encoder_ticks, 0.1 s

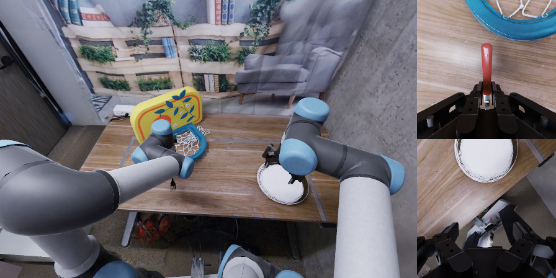R joints -204 -116 115 -89 -89 17, 333 -249 320, 0 2 -100, -66 -75 -1, 85. L joints -203 -81 121 -130 -90 -36, 479 189 98, 0 0 -100, 22 -98 0, 13. Camera -54 -15 907, 68 3 -73, 5 -100 0
-279,729,3361,1037,1036,2241,85,-265,1127,3429,566,1024,1641,13

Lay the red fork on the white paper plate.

-279,729,3361,1037,1036,2241,85,-265,1123,3426,573,1025,1644,0
